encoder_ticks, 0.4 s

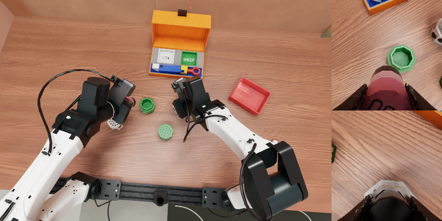R joints 28 96 54 -15 -5 -7, 347 -52 63, 43 32 -84, 59 -81 -1, 37. L joints -15 67 48 -34 9 11, 294 141 159, 55 -31 -78, -49 -87 0, 36. Camera 56 -8 814, 32 2 -95, 7 -100 1
2372,3144,2660,1875,1990,1970,37,1880,2813,2593,1666,2156,2175,36

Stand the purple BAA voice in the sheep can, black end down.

2372,3105,2694,1824,1992,1969,30,1880,2813,2593,1666,2156,2175,30
